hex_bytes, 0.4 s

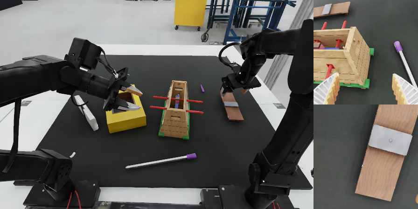R 322 423 569, 0 96 29, 98 -5 19, 87. L -60 326 402, 86 50 12, 0 23 -97, 46. Camera 563, 0 65 76, 100 0 0

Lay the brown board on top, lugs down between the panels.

80A91E92579986B9CA0838008008008008008007C7
